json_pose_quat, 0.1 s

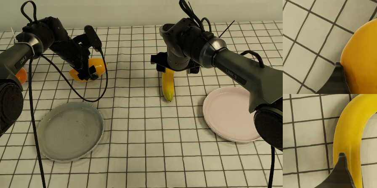R 516 -55 73, 45 -6 -89, -12 -99 0, 63. L 557 215 43, 35 -24 -91, -86 -45 -21, 62. Camera 23 31 579, 62 3 -78, 0 -100 -4
{"right": {"position": [0.516, -0.055, 0.073], "rotation": [0.015, 0.970, -0.061, 0.233], "gripper": 0.063}, "left": {"position": [0.557, 0.215, 0.043], "rotation": [0.007, 0.825, -0.522, 0.216], "gripper": 0.062}}

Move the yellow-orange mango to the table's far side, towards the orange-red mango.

{"right": {"position": [0.519, -0.044, 0.072], "rotation": [0.019, 0.963, -0.077, 0.258]}, "left": {"position": [0.557, 0.218, 0.035], "rotation": [0.008, 0.829, -0.516, 0.213], "gripper": 0.086}}
